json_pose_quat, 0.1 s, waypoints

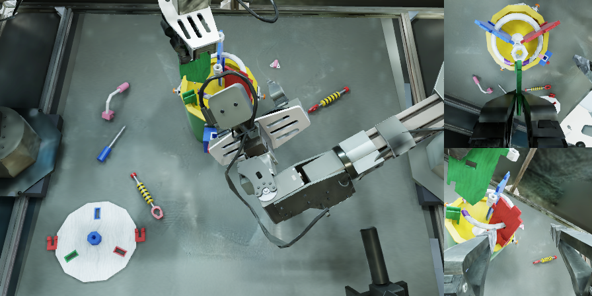R 8 -30 253, 95 11 -30, 25 -85 46, 63. L 68 83 275, -2 2 -100, -89 -46 0, 4. Camera -374 3 836, 44 2 -90, 3 -100 -1
{"right": {"position": [0.008, -0.030, 0.253], "rotation": [0.113, 0.768, 0.247, 0.580], "gripper": 0.063}, "left": {"position": [0.068, 0.083, 0.275], "rotation": [0.006, -0.854, 0.520, 0.014], "gripper": 0.004}}

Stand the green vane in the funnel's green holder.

{"right": {"rotation": [0.112, 0.770, 0.249, 0.577]}, "left": {"position": [0.068, 0.085, 0.264], "rotation": [-0.007, -0.853, 0.521, 0.001], "gripper": 0.000}}
